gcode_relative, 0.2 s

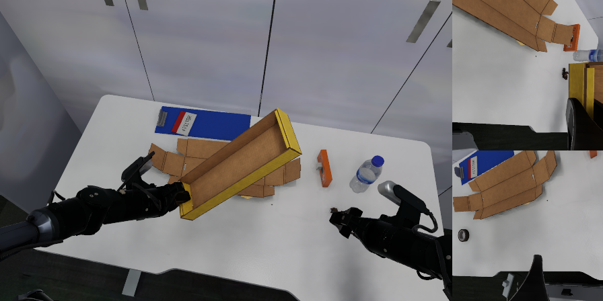R 271 -215 325, 44 40 -80, -9 -87 -49, 64. L 280 134 279, 49 -53 -69, 30 -65 70, 8. Camera 17 -16 958, 51 10 -85, 19 -98 0

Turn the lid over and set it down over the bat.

T1 G91 G1 X0.5 Y11.8 Z32.0 A1.6 B-7.4 C3.2 S99.8
T2 G91 G1 X-2.4 Y-6.2 Z38.2 A-8.1 B-1.2 C1.1 S0.0
